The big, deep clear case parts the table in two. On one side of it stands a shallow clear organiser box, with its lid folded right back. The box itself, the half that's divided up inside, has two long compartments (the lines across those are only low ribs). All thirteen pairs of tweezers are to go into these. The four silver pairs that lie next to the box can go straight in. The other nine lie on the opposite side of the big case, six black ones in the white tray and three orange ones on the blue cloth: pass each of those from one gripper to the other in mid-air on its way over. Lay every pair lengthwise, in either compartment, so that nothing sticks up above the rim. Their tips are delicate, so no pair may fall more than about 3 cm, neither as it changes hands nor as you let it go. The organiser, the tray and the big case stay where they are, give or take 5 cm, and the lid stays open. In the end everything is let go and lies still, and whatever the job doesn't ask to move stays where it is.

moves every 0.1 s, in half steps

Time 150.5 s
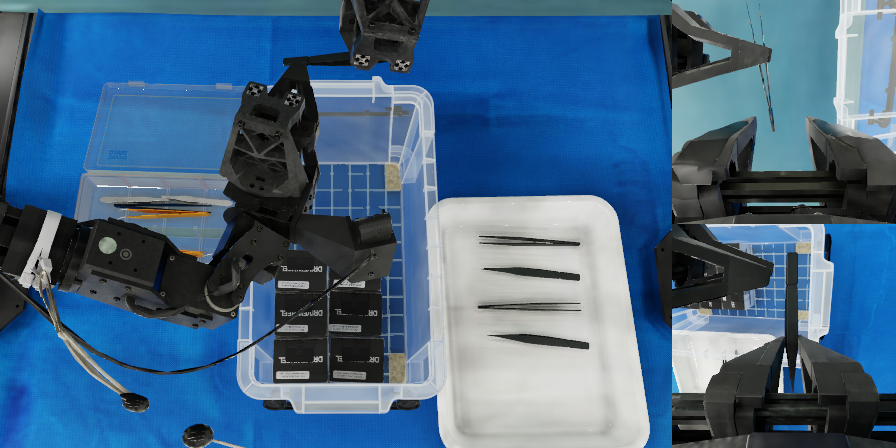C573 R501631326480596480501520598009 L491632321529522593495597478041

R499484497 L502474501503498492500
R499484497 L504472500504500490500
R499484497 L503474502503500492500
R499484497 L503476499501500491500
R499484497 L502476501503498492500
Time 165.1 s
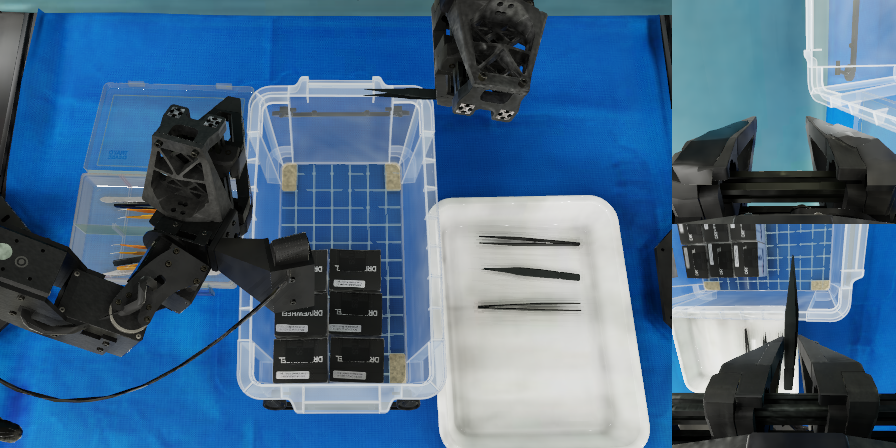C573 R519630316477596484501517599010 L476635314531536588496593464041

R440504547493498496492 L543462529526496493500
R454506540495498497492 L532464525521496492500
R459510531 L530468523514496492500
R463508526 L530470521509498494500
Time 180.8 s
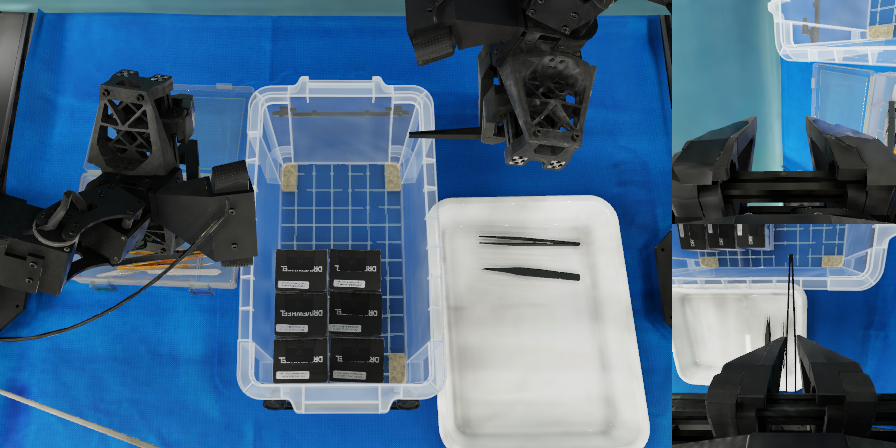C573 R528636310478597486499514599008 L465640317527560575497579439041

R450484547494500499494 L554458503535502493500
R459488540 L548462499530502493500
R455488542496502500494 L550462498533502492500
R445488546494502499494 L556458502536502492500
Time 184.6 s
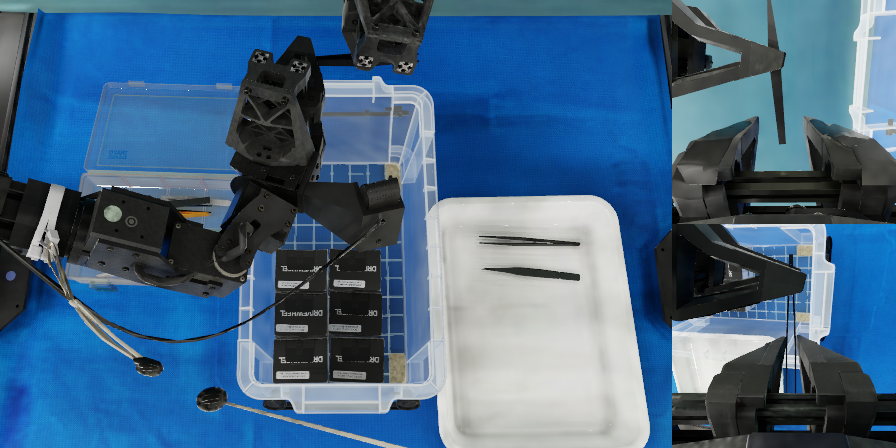C573 R501631325479596480500520598008 L492631327529523593496597478037

L513478510503502492463
L510478504503502492468
L507478500504502493483
L508476498504502493494
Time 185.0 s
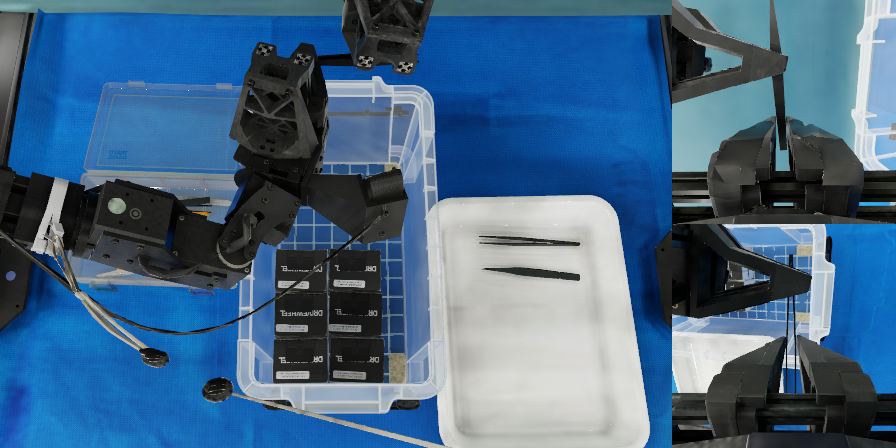C573 R501631325479596480500520598008 L493631328528523593497597477007

L507478500504502493494
L508478498504502493494
R499498502500502500514 L508478498504502493494
R499498502500502500512 L508478498504502493494
R500500500500500500508 L508480498504502493494
L508480498504502493494
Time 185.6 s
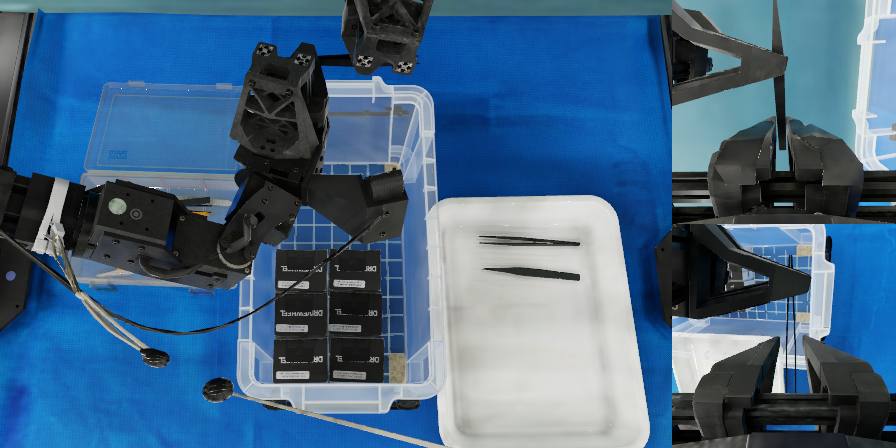C573 R501631325479596480501520598018 L493631328529522593497597478007

L508478498503502492494
L508478498503502492494
R509492501500500500509 L491478499503502492494
R514486500500500500509 L475478499503502492494
R534480495500500500505 L449480492497500493494
R549476493 L432478484491502492494
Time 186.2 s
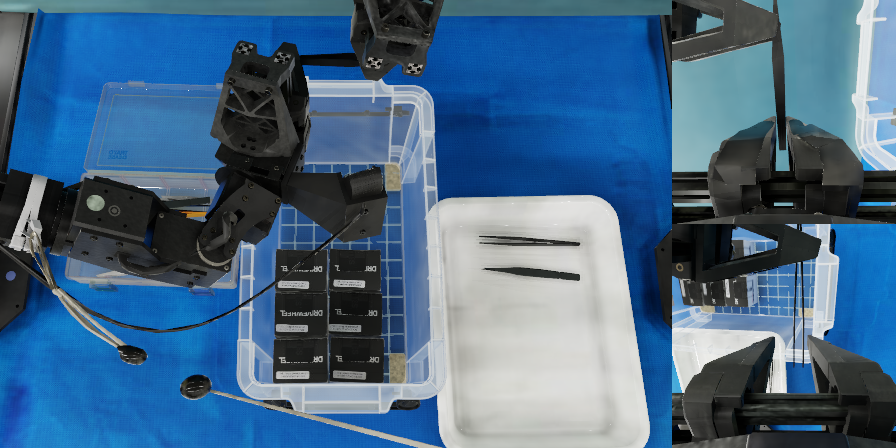C573 R504630324479596480500520598027 L487631329528524593496597476007

R547476496 L438480478489502491494
R552496488502502501500 L444488470479502492494
R560516479504502500500 L444496465468502492494
R565530467507502500500 L442498457459504494494
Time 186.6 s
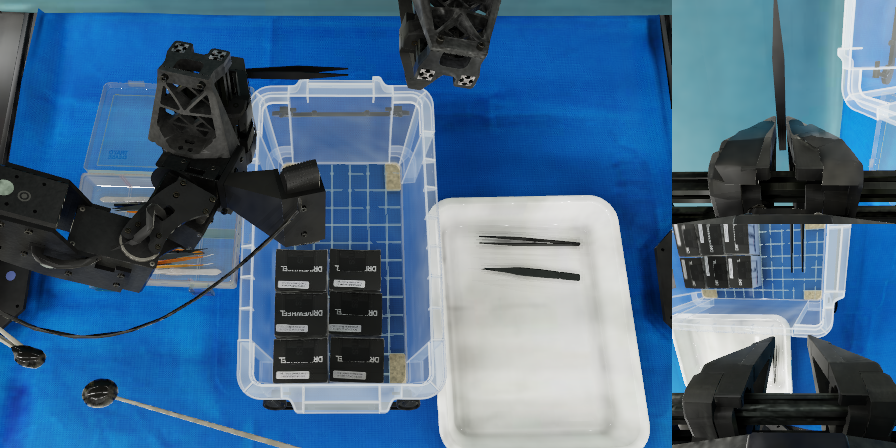C573 R514630321479596482502519598027 L476631325527538588497592461007

R564536465509502501500 L443502455458504495494
R562540461509500501500 L443506455458504495494
R559544459507500500500 L445510456458502495494
R558548460508500498500 L445514456458502495494
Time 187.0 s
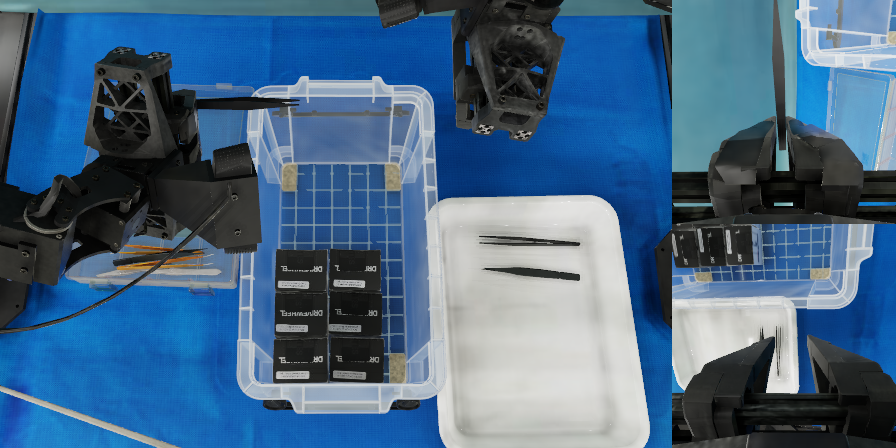C573 R525636314478597486503515599027 L465634318527560575498578438007

R558552460507502497500 L448516456457502497494
R558554460507502497500 L450522455457504497494
R555556461507502497500 L451524458457502497494
R552558462508502498500 L452528460457500497494
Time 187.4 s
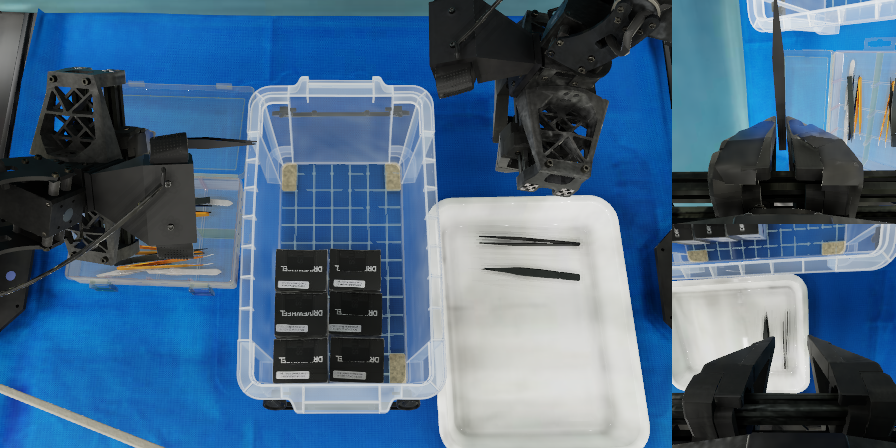C573 R535644307477597491504510599027 L455639310528579555497558419007

R552560462507502497500 L451532465459500498494
R551562463507502497500 L453536466459500498494
R553564464508502495500 L456540465456500499494
R534546479505502496500 L473526479473498498494
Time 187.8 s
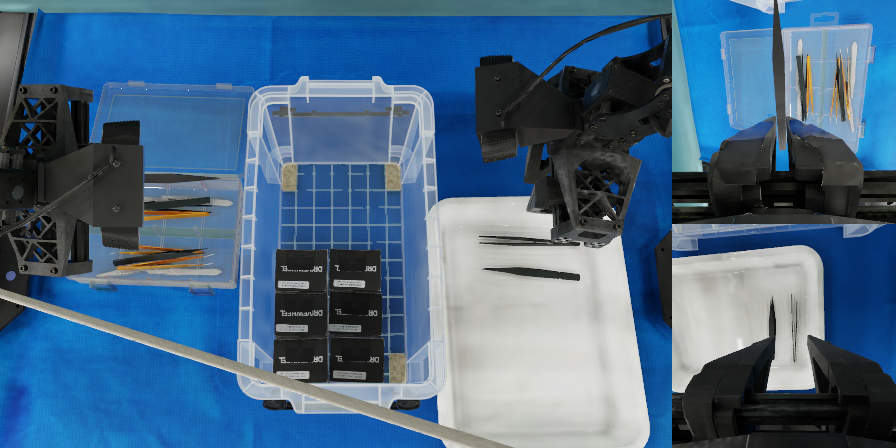C573 R543653300477597495505506600027 L446646304528590533497536407007

R532548480505500496500 L477530481473498498494
R538558477506502494500 L474540474468500499494
R543568468508502495500 L470550477461500499494
R544572466508500495500 L472556478458498500494
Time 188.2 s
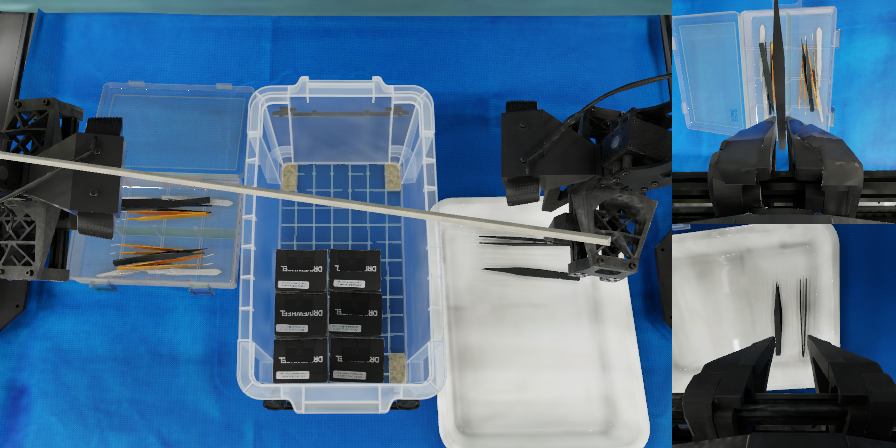C573 R550661295477597499508503600027 L441654299528595513496515401007

R541576472508500495500 L479560480458498500494
R534574479508500495500 L484558483461496499494
R523556486505500496500 L491542488469496500494
R516544493 L495540492481496500494
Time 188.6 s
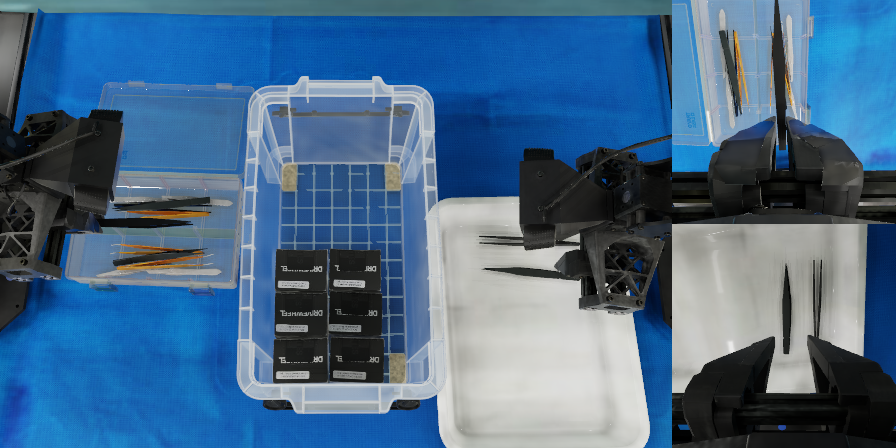C573 R554670291477597502508500600027 L438662297528596495496496400007

R510540499 L499540494490498501494
R507538500 L499540497493500500494
R507536500501500494500 L501534498
R507532500501500494500 L502528501496498502494
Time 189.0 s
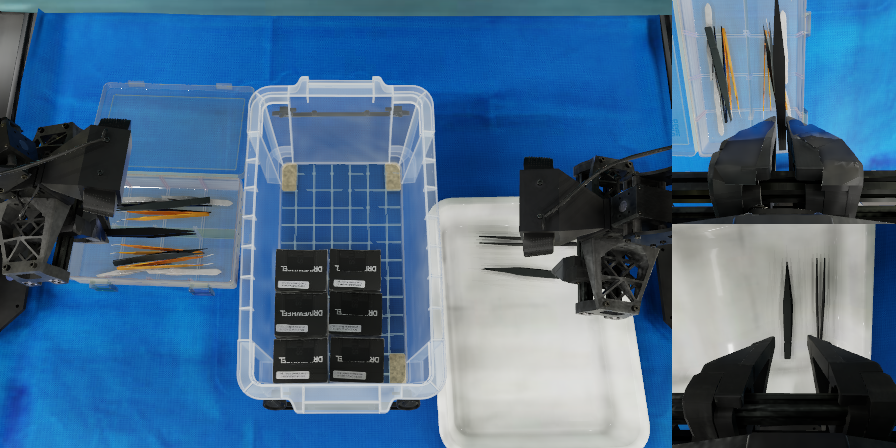C573 R555675291476597502508500600027 L437669296529595489497490401006

R508530498500498493500 L502524501
R507528500500498493500 L500522500497500501494
R509526501500500493500 L500520500
R509526501501500494500 L500520500497500501494
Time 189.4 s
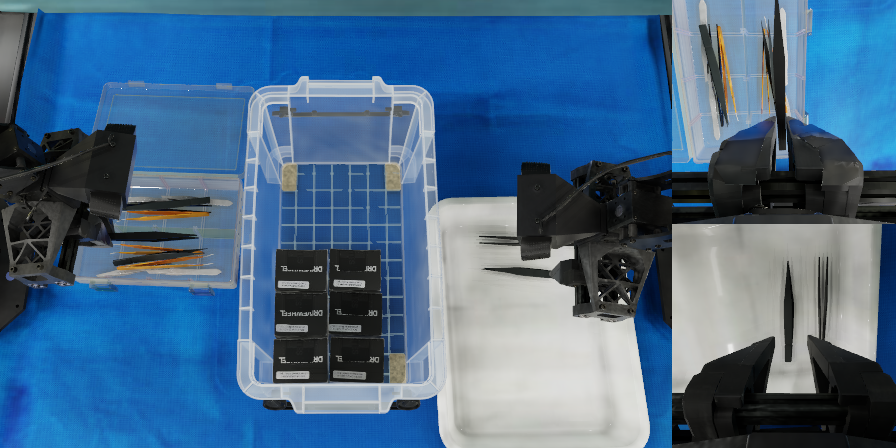C573 R555677291476597502509500600027 L437672296529595488497488401006

R509526501500500493500 L500520500
R510522499501498491500 L500512500
R509518501503498492500 L499508502
R507514500501498494500 L501504503
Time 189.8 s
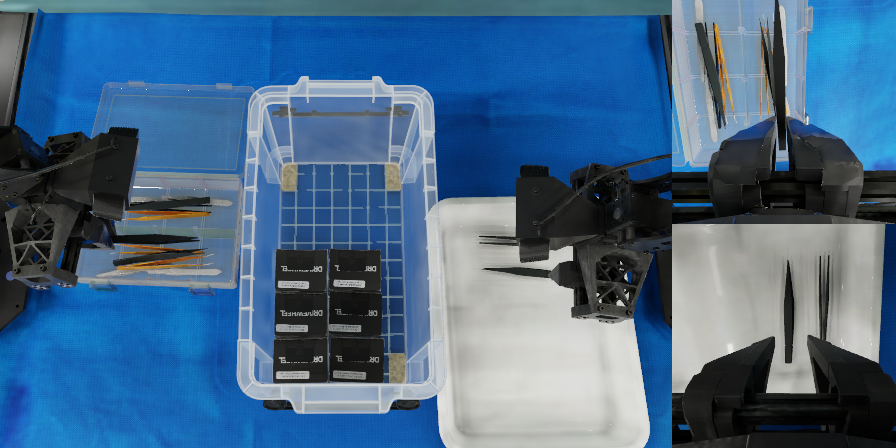C573 R555678291476597502508500600027 L437673296529595487497487401006

R507514500500498493500 L502504501
R507514500500500493500 L500504500
R508514503500500493500 L500504500
R508514503501498494500
R508514503501498494500
R508514503500498493500
R508514503501500494500
R508514503501500494500
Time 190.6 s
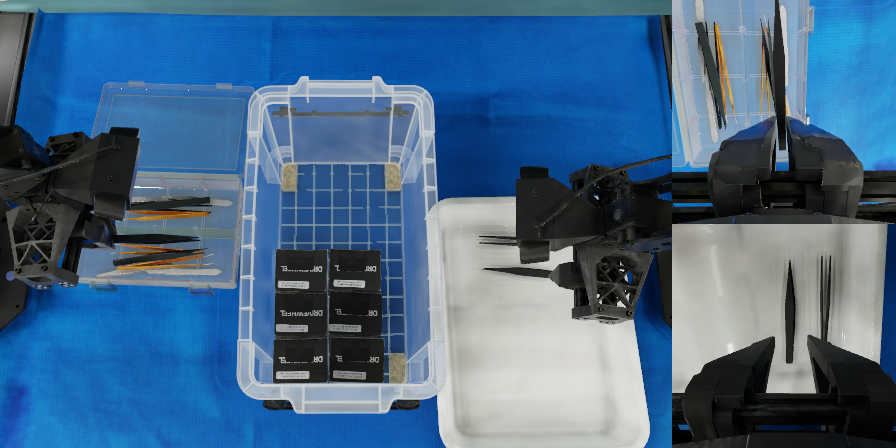C573 R555678290476597502508500600027 L437674296529595487497487401006

R508514503501500494500
R506514501500498493500
R506514501500498493500
R508514503501500494500
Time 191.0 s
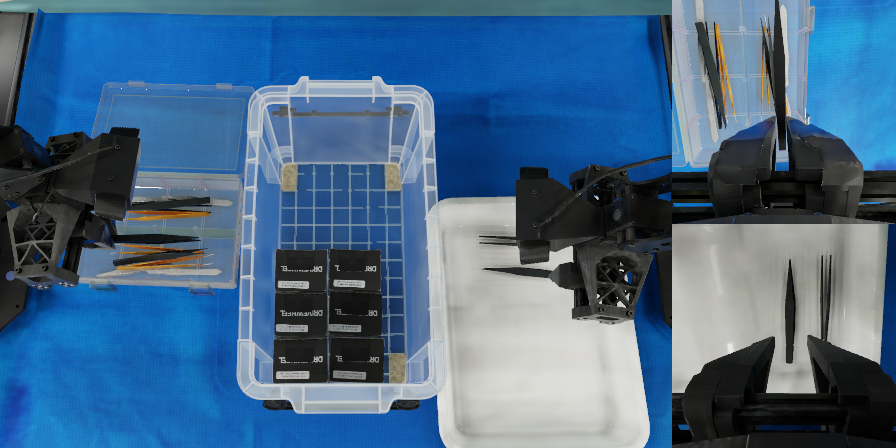C573 R555679290476597502508500600027 L437674296528595487497488401006

R506512501501500494500
R506512501501500494500
R508512503501498494500
R506512501501498494500
